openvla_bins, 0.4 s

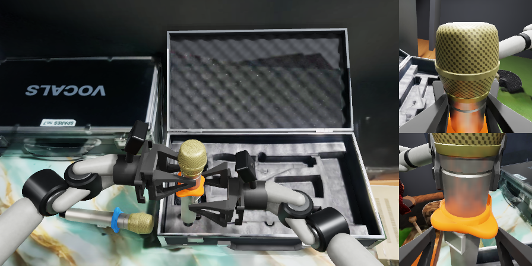R -7 117 623, -100 -2 5, 5 -72 69, 63. L -17 75 582, 100 6 -2, -6 70 -71, 36. Camera 785, -4 -56 -83

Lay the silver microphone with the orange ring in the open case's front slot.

128 128 128 128 128 128 181 128 128 128 128 128 128 0
